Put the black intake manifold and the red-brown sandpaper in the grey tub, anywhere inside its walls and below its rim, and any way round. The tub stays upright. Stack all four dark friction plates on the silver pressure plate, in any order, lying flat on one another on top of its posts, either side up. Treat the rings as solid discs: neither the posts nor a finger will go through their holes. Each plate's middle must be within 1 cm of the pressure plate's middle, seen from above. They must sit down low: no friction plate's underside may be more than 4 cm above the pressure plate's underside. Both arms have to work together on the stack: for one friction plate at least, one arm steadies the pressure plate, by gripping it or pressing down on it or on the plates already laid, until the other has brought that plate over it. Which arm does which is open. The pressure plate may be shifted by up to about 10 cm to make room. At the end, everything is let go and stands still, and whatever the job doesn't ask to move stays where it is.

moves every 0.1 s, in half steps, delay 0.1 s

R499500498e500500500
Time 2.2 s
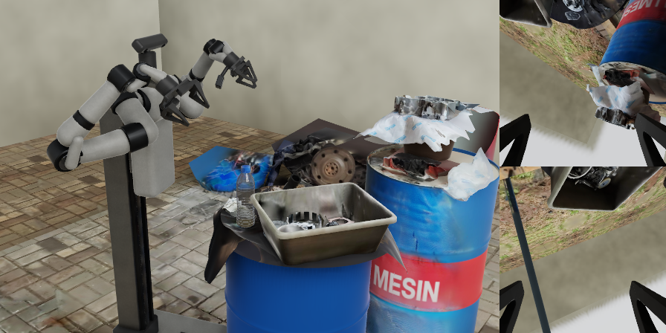C520 R463602635573563475558461571089e365629631 L506603754571564471498543590088e431631819

R502494493503502497500e502502499
R503490484505504496500e504504499
R503486473511506494500e506506498
R502480463513508489500e508510497
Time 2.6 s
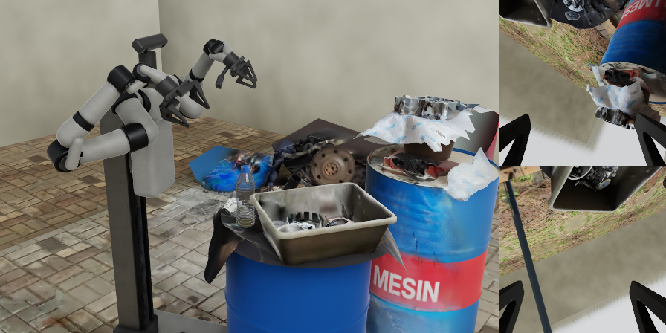C520 R464602633573564476559458569089e366630631 L506603754571564471498543590088e431631819

R501478455515508488500e508514499
R503476450519510487500e512514498
R503476444522510484500e514516497
R503478437524512483500e516520498
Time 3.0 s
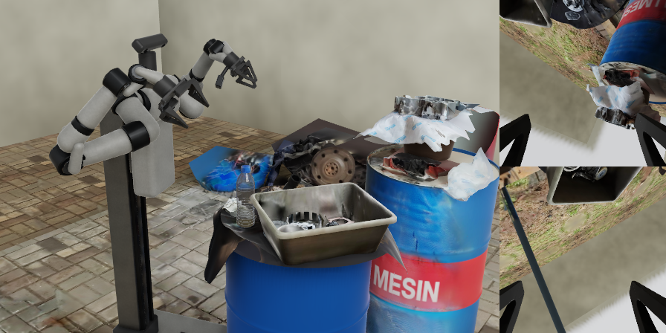C520 R464599624576561480559446560089e368633631 L506603754571564471498543590088e431631819

R505480430527512482500e520522497
R506482428529512481500e524524496
R506488423531512480500e526526497
R510494422533510480500e530526495
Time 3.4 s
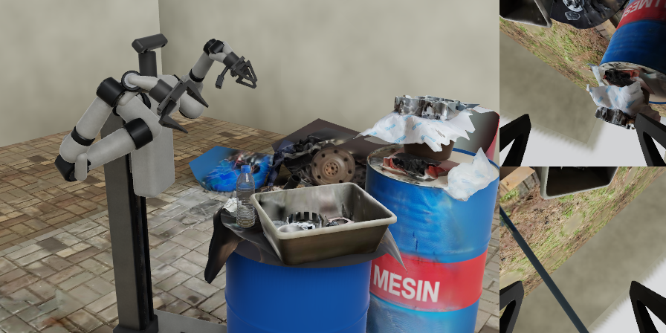C520 R465598609581557486557429542089e372638630 L506603754571564471498543590088e431631819

R516502422537510480500e537526495
R522510424539508479500e541528496
R530516430540506481500e547528496
R540526434541504483500e551526494
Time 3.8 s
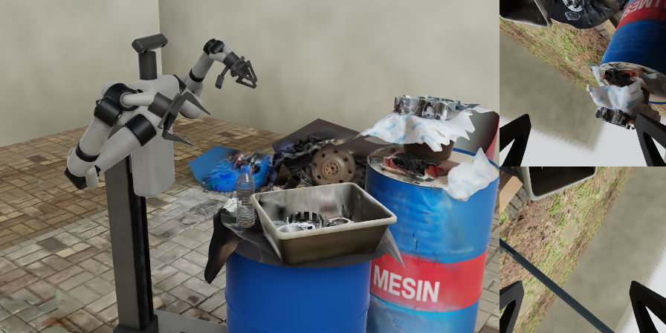C520 R470603594586550497550415518089e380644629 L506603754571564471498543590088e431631819

R554532444541502485500e557524494
R567540455542500487500e563522497
R581542471540496488500e568520499
R594544490539492490500e572516500
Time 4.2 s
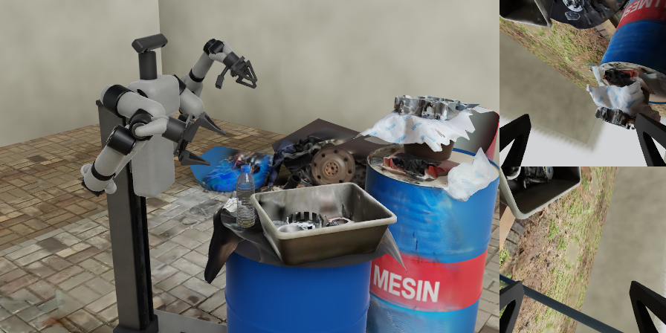C520 R484614586589543513544411492089e392649629 L506603754571564471498543590088e431631819

R608544510538488495500e577510502
R620542531537486497500e582506502
R630536553533482499500e585500506
R637532578530478502500e588494509
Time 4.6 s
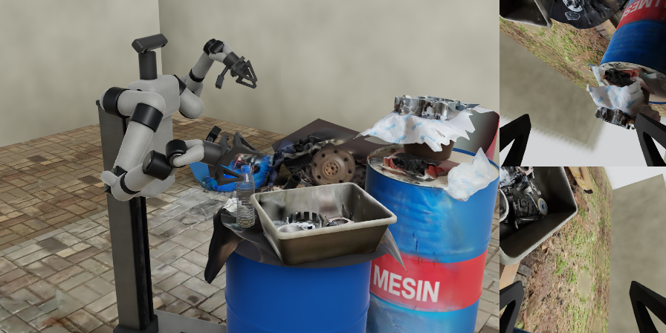C520 R508626594586537535547415474089e408650630 L506603754571564471498543590088e431631819

R639526603525476506500e589488511
R635516628519472506500e588480515
R628510647515470507500e589474517
R618506664510468511500e587468522
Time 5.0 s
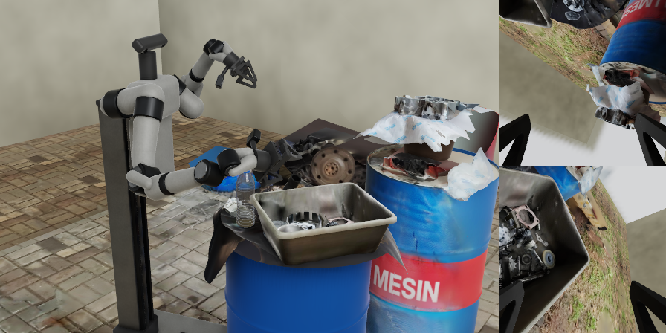C520 R535634621573536558558423474089e426647633 L506603754571564471498543590088e431631819

R605504679502466512500e585460525
R588500691496466512500e582456528
R569500696491466512500e577452532
R549506695485466512500e572450534
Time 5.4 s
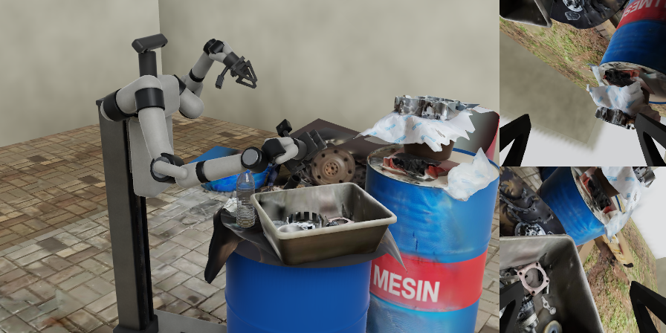C520 R553638662551544574571430493089e442640639 L506603754571564471498543590088e431631819

R530514689479468512500e567446538
R513518678474468509500e561444540
R500526664471470508500e555444542
R489532646466472506500e547444543
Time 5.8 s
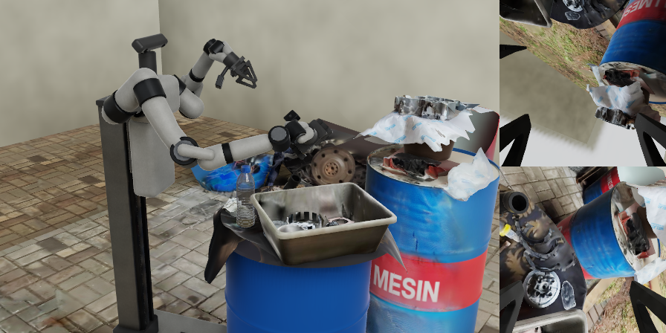C520 R555644701526561575575438524089e454630647 L506603754571564471498543590088e431631819

R479540631463474505500e543444544
R476544611462476501500e537446544
R474548586460478500500e530448542
R473550567459482498500e526450542
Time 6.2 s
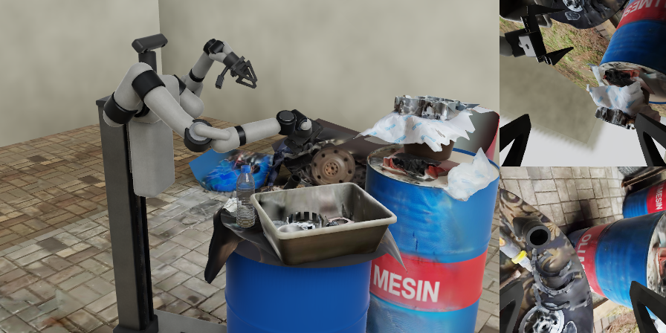C520 R548655726510580559568452555089e462620655 L506603754571564471498543590088e431631819

R476548551460484495500e521454539
R481546535461484493500e516458539
R485544518463486492500e513460536
R488538509465488491500e510464533
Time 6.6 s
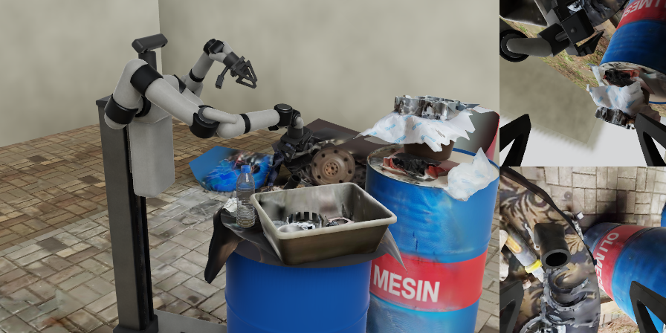C520 R541667735505594535557468576089e466611663 L506603754571564471498543590088e431631819

R494532500469492490500e508468529
R500526494473492491500e506470528
R504522488476494492500e504476524
R506516487478496491500e503480520
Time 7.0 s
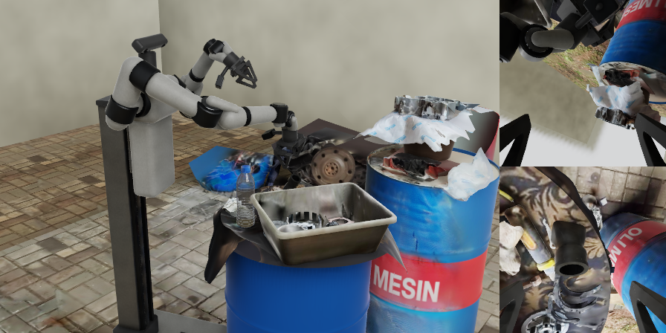C520 R539674734508598516550483585089e467606668 L506603754571564471498543590088e431631819

R503512490482496492500e502484516
R507506491489498493500e502488512
R511502490494500496500e500492506
R510500492e501496502
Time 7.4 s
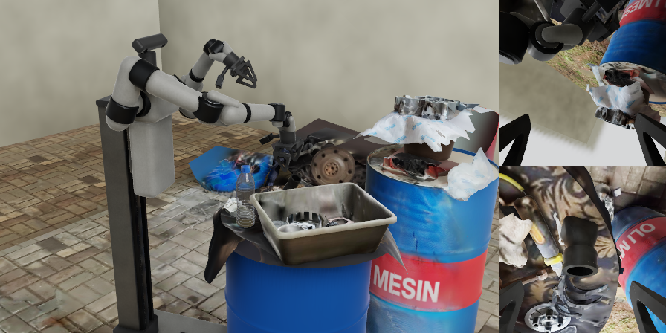C520 R538676733510599507547488587089e467604671 L506603754571564471498543590088e431631819

R507500495
R505500496
R506500494
R504500494
R506500494
R506500494
R506500494
R504500494
R506500494
R504500494
R504500494
R504500494
R505500496
R511528500499506498482
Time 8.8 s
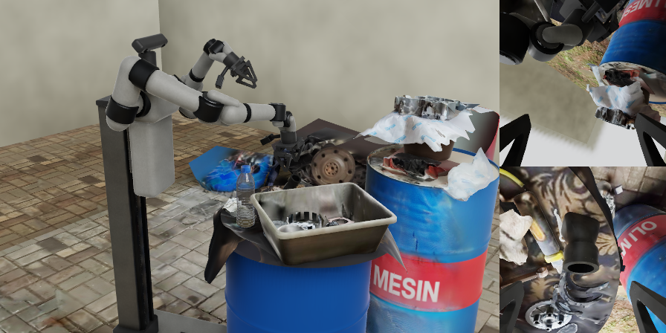C520 R539676733511599507547489587089e468605673 L506603754571564471498543590088e431631819

R517556505499508498482
R511572513500508500492
R509570518503508501500
R508552516
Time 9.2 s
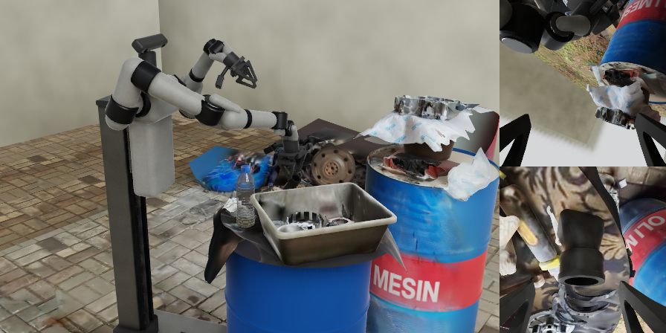C520 R542688733512599504552490585071e468608678 L506603754571564471498543590088e431631819

R505538513
R502516510
R502502510
R502496506
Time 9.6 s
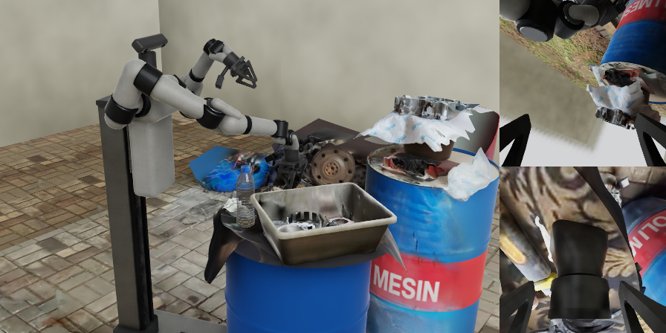C520 R542693734512599504553490584071e468611682 L506603754571564471498543590088e431631819

R502498506
R503498503
R503498503
R503498503
R501498504
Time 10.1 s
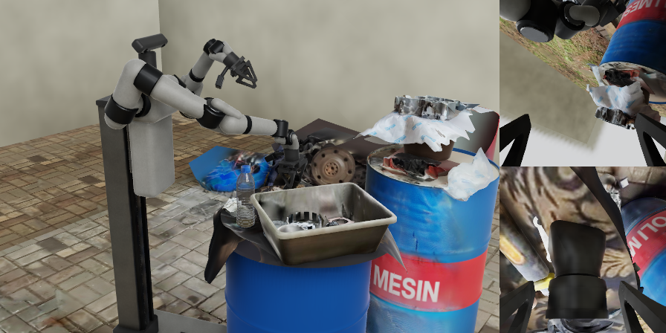C520 R542693734512599504553490585071e468611682 L506603754571564471498543590088e431631819

hold
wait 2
R503498501502500499460
R503498501500500500460
R501498502500500500460
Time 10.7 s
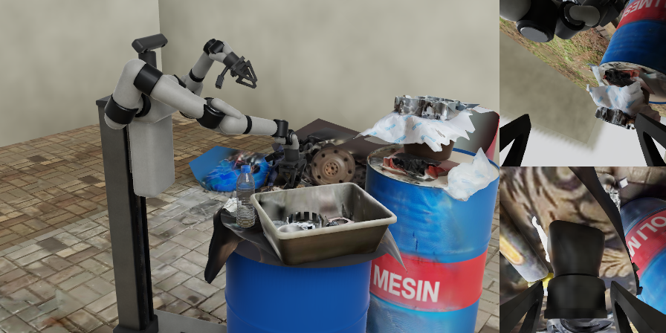C520 R543693734512599505552490584042e468611682 L506603754571564471498543590088e431631819

R501498502500500500460
R501500502500500500460
R501500502500500500460
R503472497
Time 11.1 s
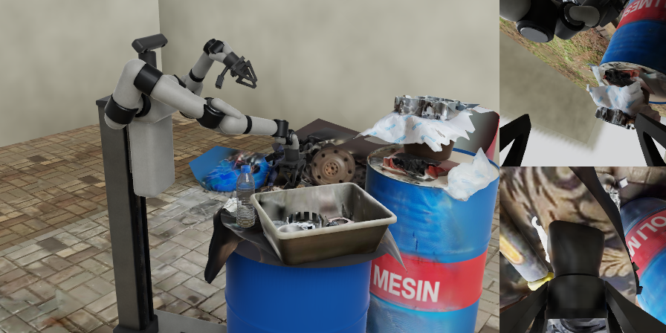C520 R543693734512599505552490585042e468610681 L506603754571564471498543590088e431631819

R503446490
R508408480
R513392466
R518388445
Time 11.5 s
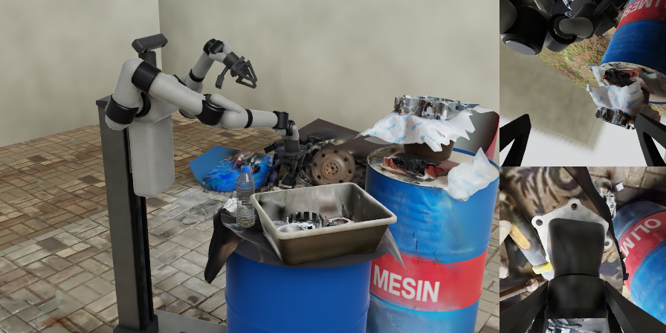C520 R543678733512599506551489585042e468605676 L506603754571564471498543590088e431631819

R515396435
R510418403497518499490
R507436378497532499490
R506458351496538501490
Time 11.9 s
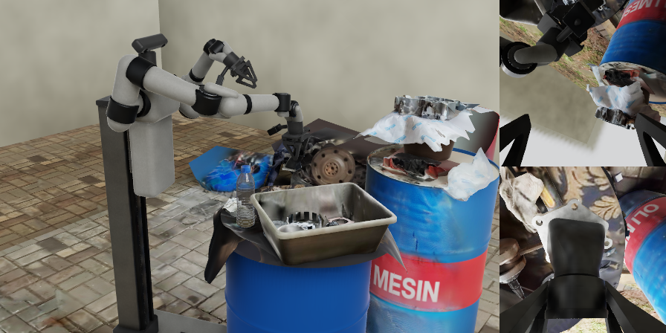C520 R545661719514599506559487579042e465596664 L506603754571564471498543590088e431631819

R505474343496536501490
R500480347496534501490
R498478354496534501490
R499476356498534501490
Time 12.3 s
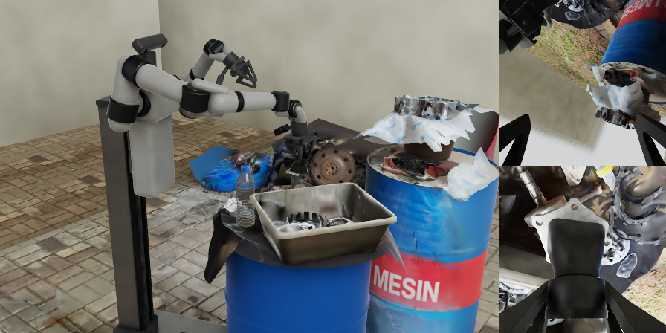C520 R546657689514599502577488563042e458591650 L506603754571564471498543590088e431631819

R499476356498534501490
R497482356498536501490
R502480359500538500490
R503512384498528501490
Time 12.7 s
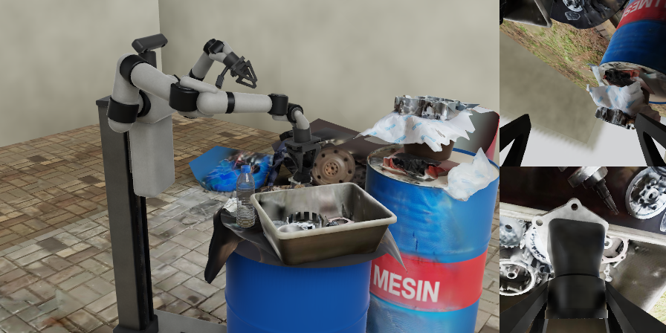C520 R546654662513599498589489544042e452590642 L506603754571564471498543590088e431631819

R501548415498516501490
R501578455501506502490
R503590480
R507568495
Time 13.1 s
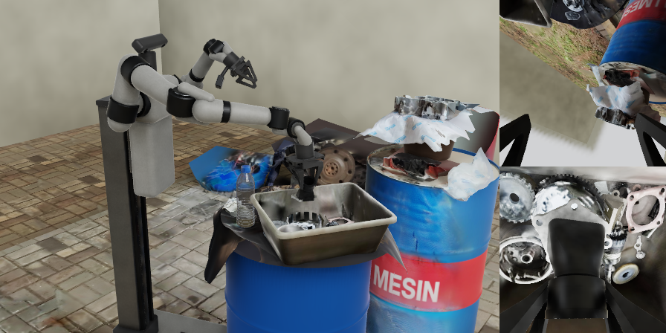C520 R546668647512599496593490535042e452594640 L506603754571564471498543590088e431631819

R507550502
R509516501
R507500502
R505492502
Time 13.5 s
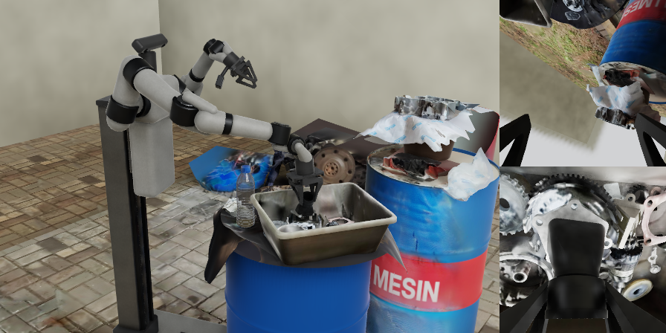C520 R546675647511599497593491536042e453599641 L506603754571564471498543590088e431631819

R507492502
R507492502
R505494502
R504494501
R504494501
R504494501
R504494501
R504494501
R504494501
R504494501
R502496499
hold
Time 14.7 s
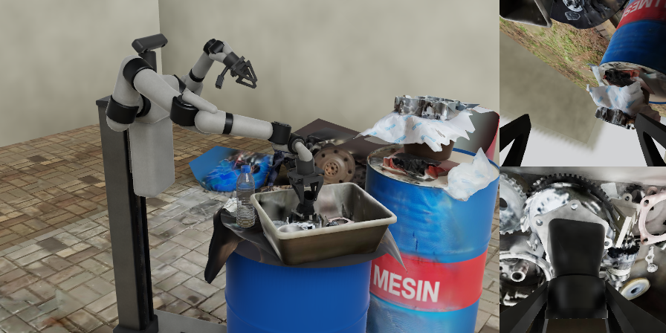C520 R546674647512599497593490536042e454599641 L506603754571564471498543590088e431631819

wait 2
R500522500
R500542500
R499548503
R496544506
